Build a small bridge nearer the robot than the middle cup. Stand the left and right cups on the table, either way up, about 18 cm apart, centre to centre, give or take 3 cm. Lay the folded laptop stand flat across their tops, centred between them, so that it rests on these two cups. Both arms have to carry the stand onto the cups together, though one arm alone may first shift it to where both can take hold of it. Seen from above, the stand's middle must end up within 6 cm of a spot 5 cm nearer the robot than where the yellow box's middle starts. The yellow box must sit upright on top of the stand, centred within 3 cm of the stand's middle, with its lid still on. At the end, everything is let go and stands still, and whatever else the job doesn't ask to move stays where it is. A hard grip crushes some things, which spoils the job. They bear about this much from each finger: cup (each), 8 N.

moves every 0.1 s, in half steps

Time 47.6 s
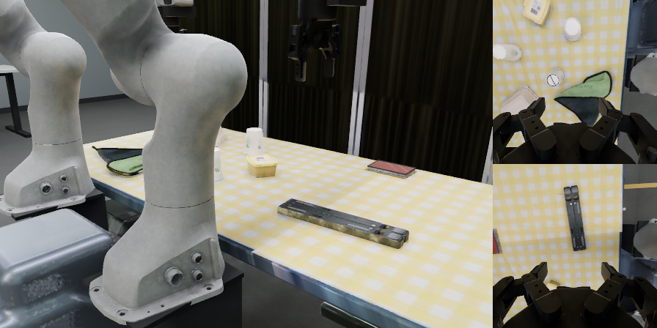C518 R534525462501600501428502431085e448441380 L443527551499600501430500429085e360442467

R486512515 L505520507
R471524528 L509538514
R448542553500498500500 L517570526500498500500
R439552563 L520584535500496500500
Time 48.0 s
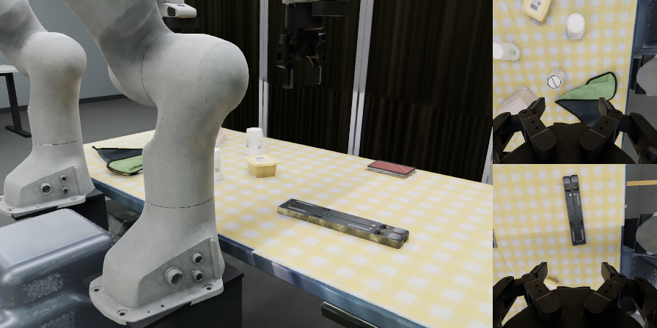C518 R529529467501600501429502430085e449441380 L445534553499600501430500429085e363440471

R431560575500498500500 L523598540
R427566579 L526606543500496500500
R424566582500498500500 L526606543
R421566582500496500500 L526602543499496501500
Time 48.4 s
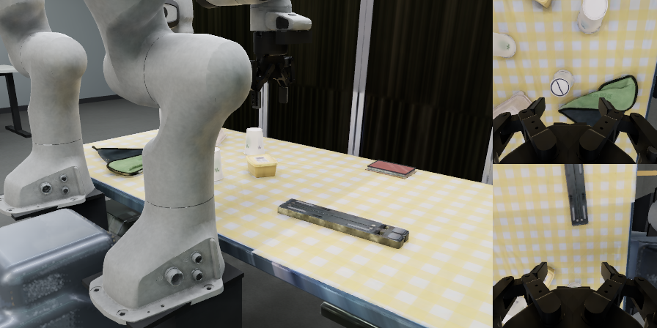C518 R511544485501600501430501428085e455437389 L450558562499600500432500426085e380434488

R423564581 L523584537
R424564582500498503500 L521572533500496500500
R424564582 L514554524
R426564584499498501500 L509544519
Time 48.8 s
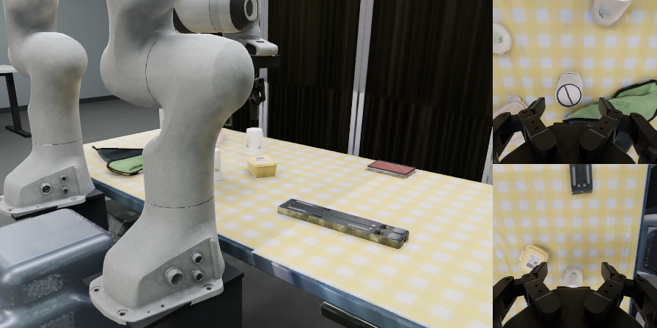C518 R495557502500600500432500427085e464434405 L454572567499600500434500425085e393434501

R425564581 L506520511
R427562579500498500500 L502506507
R439554569
R447546560500498500500
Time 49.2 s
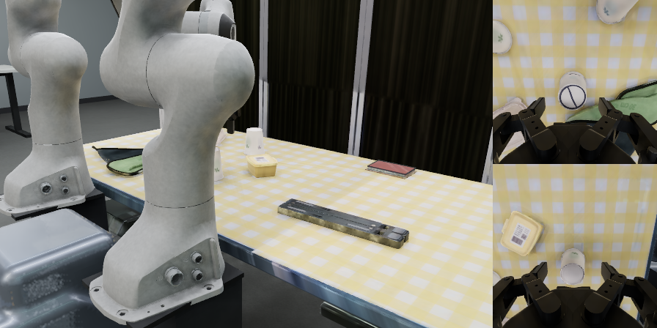C518 R480569516500600500433500426085e473436423 L455574568499600500434500425085e395435504

R462534544
R469526537
R487514518
R496504507
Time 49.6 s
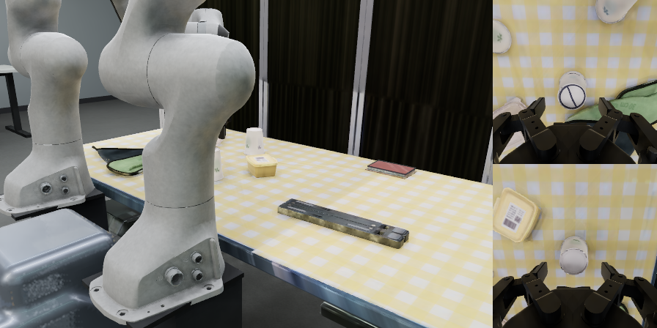C518 R474574522500600500434500425085e477438431 L454574568499600500434500425085e395435504

hold
hold
R501520501 L501520501
R501540501 L501540501
R500562503 L503562503
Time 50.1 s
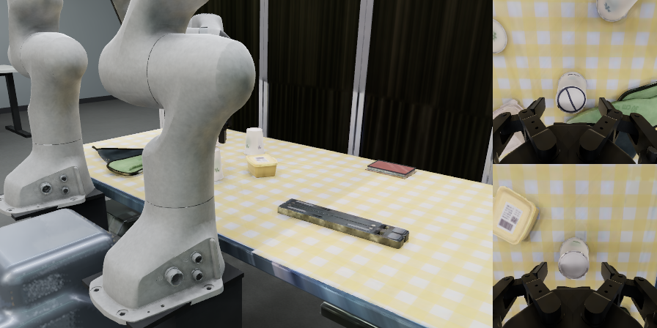C518 R475579522500600500434500425085e479440434 L454579568499600500434499425085e398436507

R502566504 L504566504500498500500
R502554504 L504554504
R499544504 L504544504
R499532504500498500475 L503532503500500500475
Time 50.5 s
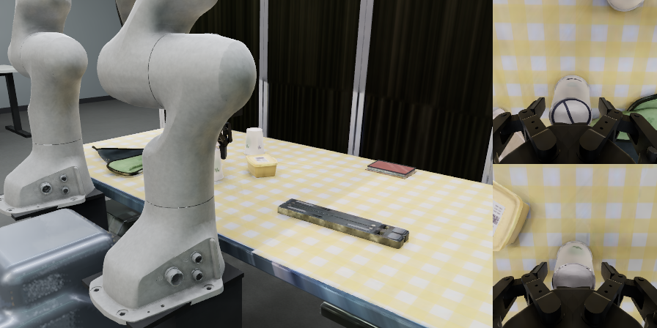C518 R475589522500600500434500425083e484444442 L454590568499600500434499425083e405439514

R499526504500498500475 L503526503500500500475
R502514504500500500478 L503514503500500500478
R500506503500500500488 L503504503501500499487
hold
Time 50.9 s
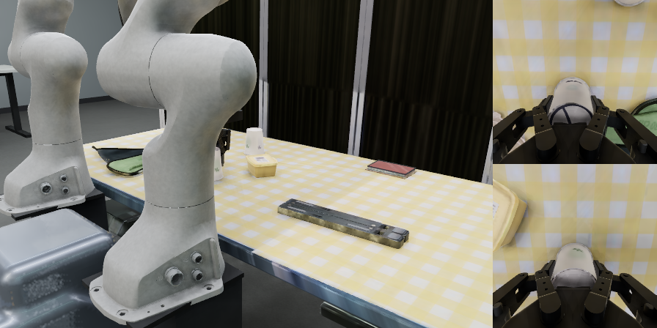C518 R475592522500600500434500425060e485445445 L455592568499600500434499425059e407440517

hold
R503482500500498500500 L507488487500496500500
R507462498500494500500 L513472474500492500500
R535442483500490500500 L527470438500488500500
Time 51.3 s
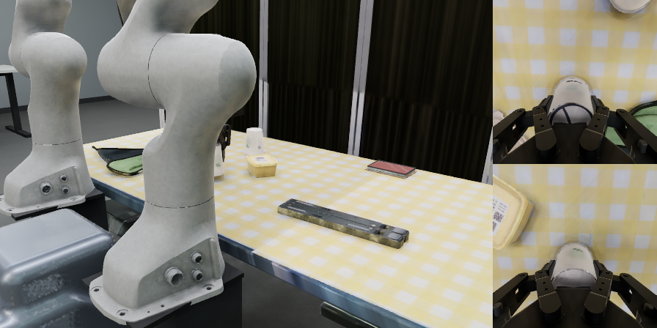C518 R476589523500600500436500423060e484444442 L456590567499600500436500423059e405439514

R555438469500488500500 L537478412500486500500
R583452457500488500500 L547496393500484500500
R592462454499486501500 L548500392500482500500
R597474451499484501500 L549502393500482500500
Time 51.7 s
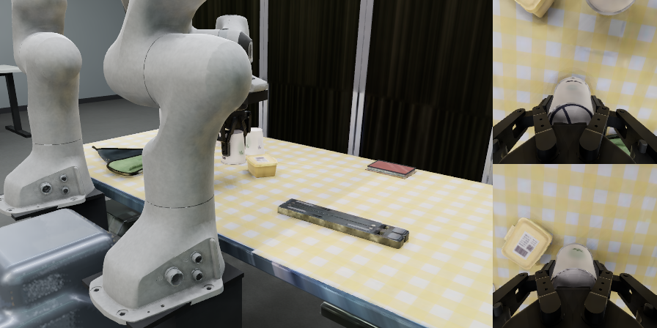C518 R494577514501600500445500417060e480438429 L466587544499600500447499415059e404437505

R600478451500484503500 L548502392500482500500
R594500454501484501500 L544502405500482500500
R589518457500486500500 L538504418500484500500
R564548472500486500500 L525510444501488499500
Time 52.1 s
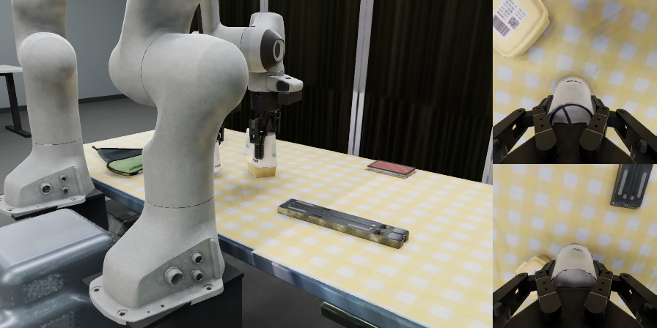C518 R513578505500600500454500411060e482437425 L474587525499600500457499410059e406437501

R542564484500486500500 L520516458501490499500
R515562495501490501500 L509514481500494500500
R508548500500492500500 L505506494
R504520501 L504498501
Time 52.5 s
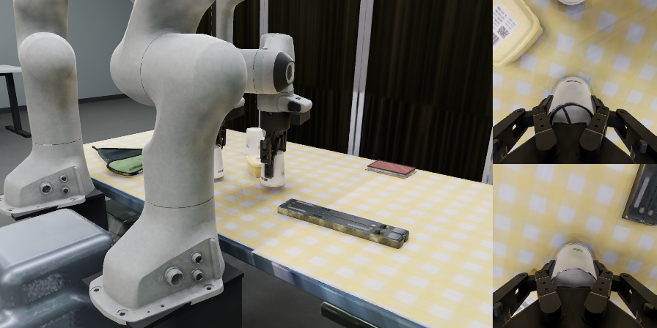C518 R517589503500600500461500408060e491440431 L475589521499600500460499408059e408437501

R500506503
hold
hold
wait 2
R500510500 L501510499
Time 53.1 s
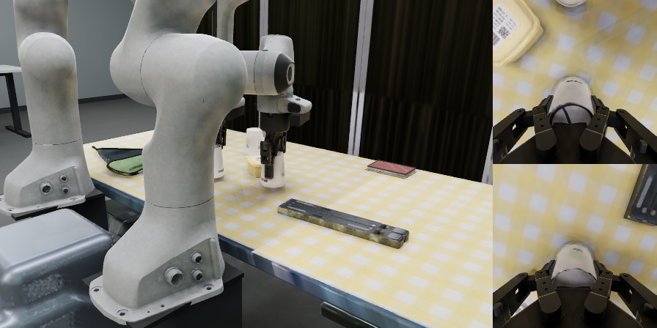C518 R517589503500600500461500408060e492441432 L475589521499600500460499408059e408438501

R500520500 L500520500
R500518500500500500525 L501518501500500500525
R502510504501500501525 L503510503501500499525
R502500504501500499522 L503500503501500499522
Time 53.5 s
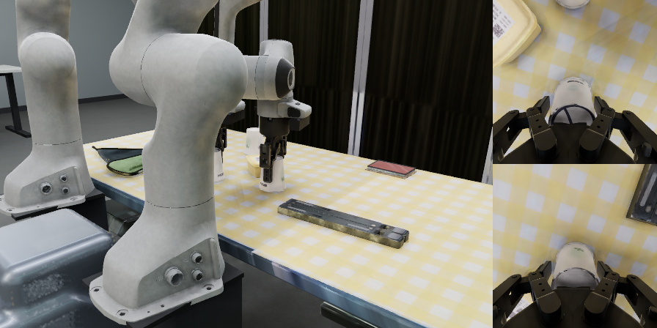C518 R517592503500600500461500408077e493442434 L476592521499600500460499408075e411439503

R500500503500500500513 L500500500500500500514
R504478493 L499500499500500500506
R509456490500504500500
R531444461500506500500
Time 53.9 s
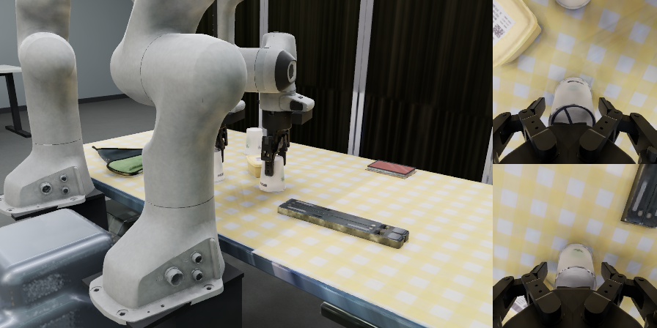C518 R519586501500600500459500409085e490440430 L476592521499600500460499408085e410438503

R544454435500506500500
R567482407501506501500
R577498399501506501500
R578510398500508500500 L503476497
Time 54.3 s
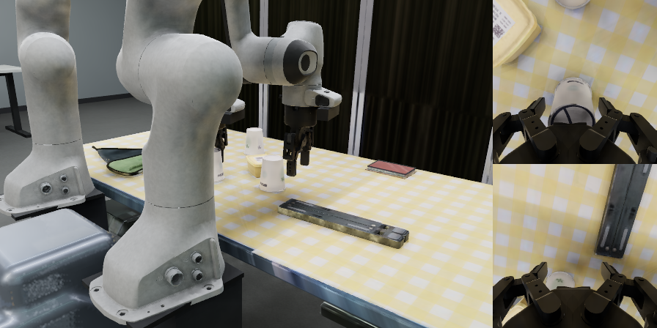C518 R533582483499600500454500411085e485436420 L476591521499600500460499408085e409438502

R577510399500508500500 L505450494500504500500
R575508401501508499500 L527426468500506500500
R577508399501508499500 L544422446499506501500
R578508398501508499500 L573448415499508501500
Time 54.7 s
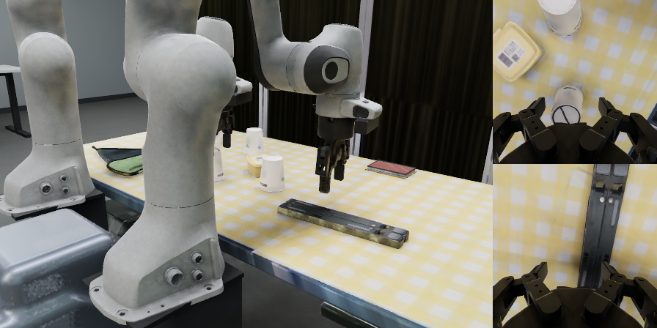C518 R549584461500600500448500415085e488436416 L483577513500600500456500410085e401435495

R578510401500508500500 L587470406499508501500
R578512403500506500500 L595492400499510501500
R577512405500506500500 L595496400500510503500
R567510418500506500500 L595492403501508501500
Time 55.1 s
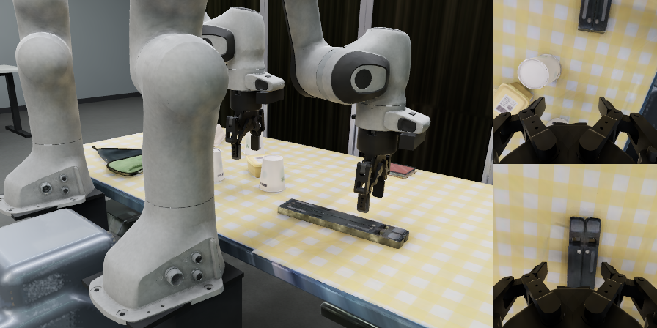C518 R564586440500600500443500418085e494437413 L502574492500600499449499414085e411438495

R557508430500506500500 L594492404501508501500
R542508452 L591502404500510503500
R534506460500504500500 L592512408500510503500
R518504481 L575540428501508501500
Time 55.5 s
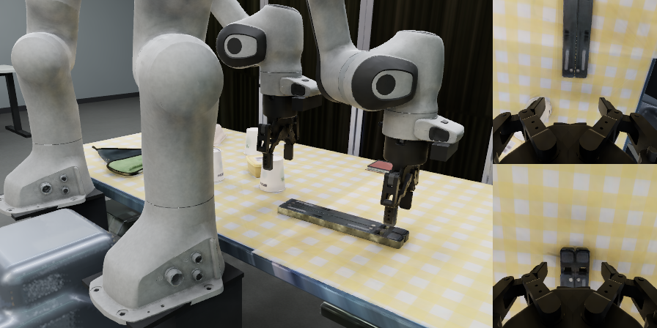C518 R572587431500600500440500420085e499438412 L518574473499600499443499418085e424444495

R506502497 L556560448501506501500
R499502504 L527566479500504500500
L518556492500504497500
L506526503
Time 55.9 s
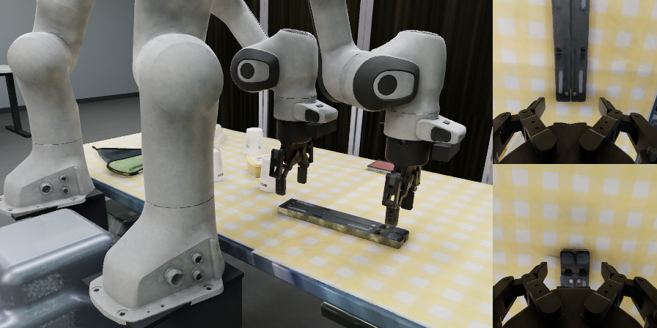C518 R573587430500600500440500420085e499438412 L525587466499600499440499420085e436452495

L501508501
hold
hold
hold
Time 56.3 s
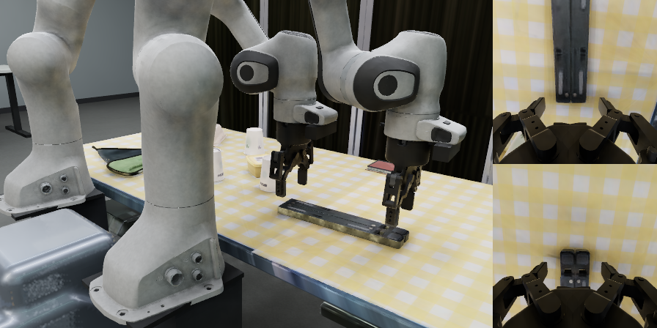C518 R573587430500600500440500420085e499438412 L525587466500600500440500420085e437452495

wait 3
R499518501 L503520503
R499536501 L503538506
R499548501 L504548504500502500500
R501542501 L504542501
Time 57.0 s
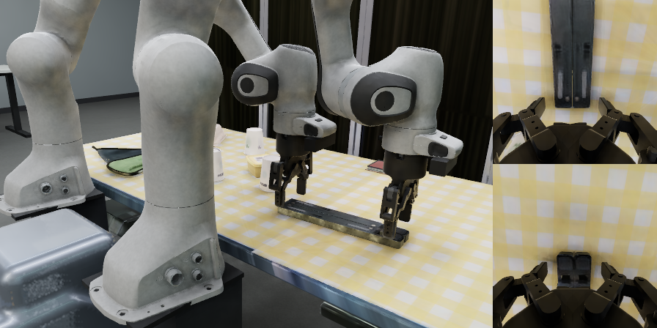C518 R572594430500600500440500420085e506441414 L525594467499600500439499420085e441456496

R501526501500502500460 L504526498500502500460
R501520501500502500460 L504522498500500500460
R501510501500500500460 L503512500500500500460
R501504501500500500460 L503504500500500500460
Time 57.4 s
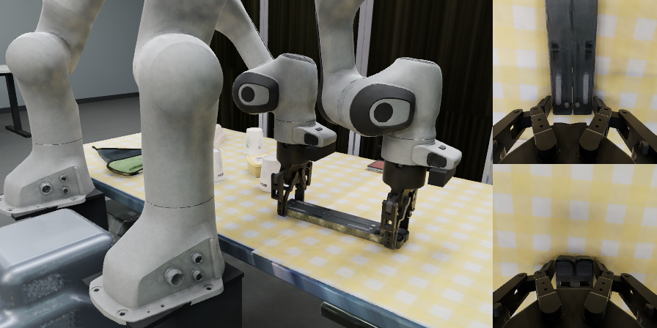C518 R573598430500600500439500421059e510443415 L525598467499600500439499421061e443458496

R501498501500500500460 L501498499500500500460
R500498500500500500460 L500500497500500500460
R500480506500498500460 L497482497500498500460
R499462510500494500460 L491464498500494500460
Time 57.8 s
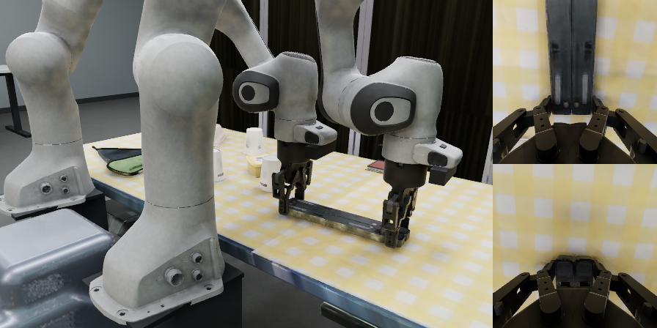C518 R573596431500600500440500420056e508442415 L525596467499600500440499420058e441457495

R487438529500490500490 L475440510500490500490
R475428545499488501490 L460430523500488500490
R453436571499488501490 L440438545499488501490
R444446584499488501490 L429448560499488501490
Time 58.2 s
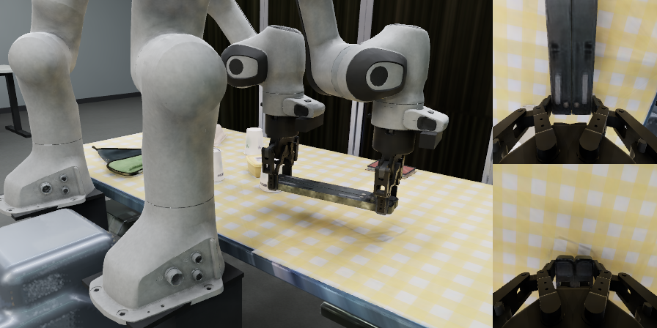C518 R568583442500600500448500415056e495437413 L517583474499600500448500415058e429447495

R434462592500486500490 L421464566500488500490
R436468593500486500490 L422470564499486499490
R434472592500488500490 L423472565499488499490
R433472593500488500490 L424472568499488499490
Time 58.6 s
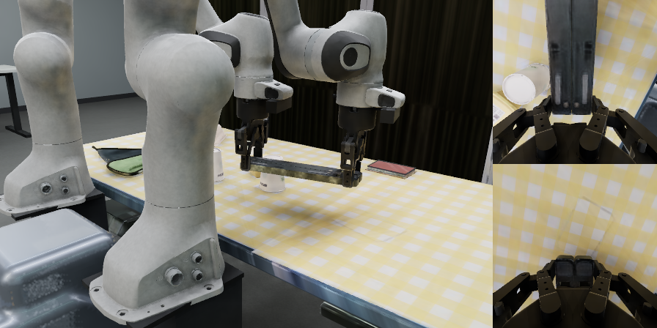C518 R556578459500600500456500410056e486435414 L503578486498600500456499410058e415439495

R434470592500490500490 L426470571499492499490
R433470588500492500490 L429470571499494499490
R433470585 L432470576
R430470582 L432470579
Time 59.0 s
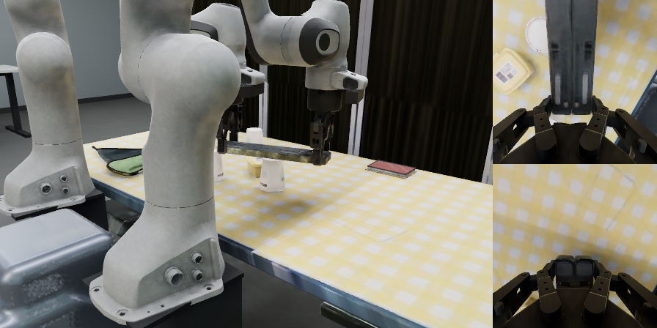C518 R541571480500600500461500408056e479435414 L486571504499600500461500408058e397435491

R428474581 L431474581
R430476582 L432476579
R437496575 L439494572
R442514566 L446512564
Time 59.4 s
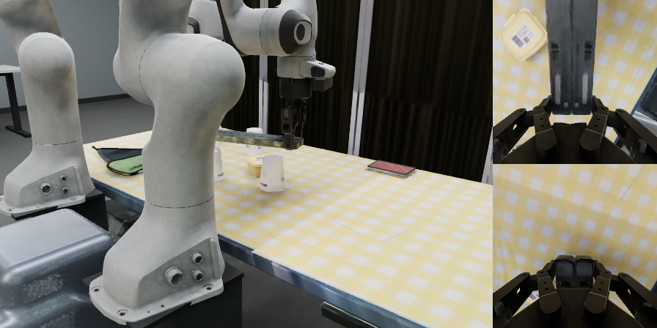C518 R527568496500600500461500408056e477435417 L472568520499600500461499408058e386434489

R466534540 L470532538
R485538522 L490538520
R500524503 L503524503
R500508503 L504506501
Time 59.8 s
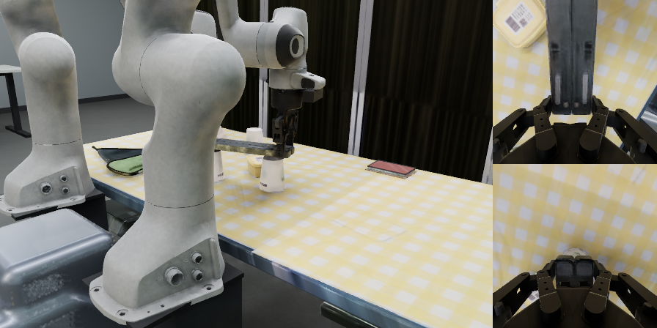C518 R524574500499600500461500408056e482436422 L469575524499600499461499408058e389434491

R500494503 L503494500
R499496501 L503494500
hold
hold
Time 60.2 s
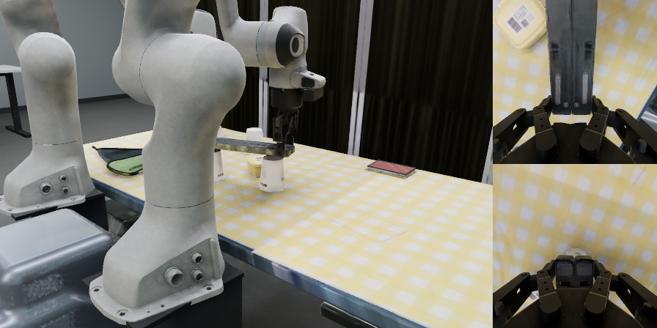C518 R524574500500600500461500408056e482436422 L469574524499600500461499408058e389434491

hold
R499504501 L503504500
R499510501 L503510500
R499516501 L503514500
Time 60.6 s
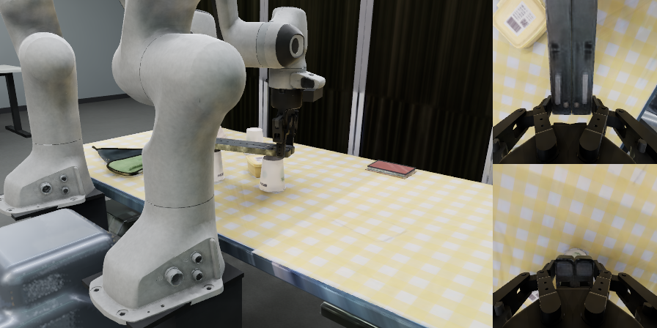C518 R524574500500600500461500408056e482436422 L469574524499600500461499408058e389434491

R499516501 L503514500
R499510501500500500529 L503508500500500500527
R500506503500500500529 L503504500500500500527
R500504503500500500529 L503502500500500500527
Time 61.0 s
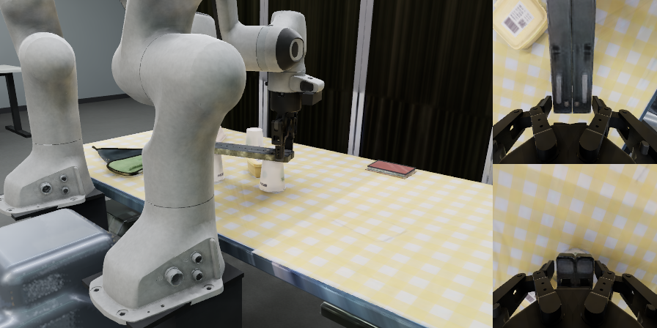C518 R523576500500600500461500408069e483436423 L469576524499600500460499408068e391434492

R503502500500502500521 L499504501500498500521
R504502498500502500512 L496506502500498500512
R504500498 L497506503
R503478497 L500482503
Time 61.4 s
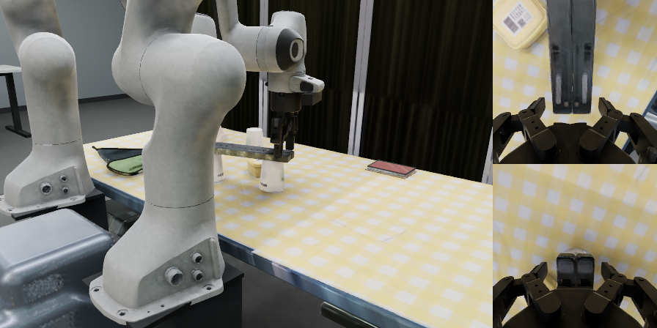C518 R523576500500600500461500408085e483437423 L469576524499600500460499408085e391434492

R504456496 L503458503
R509444470 L527442506500514500500
R515450446 L547446508500528500500
R525464411 L583476514499544501500
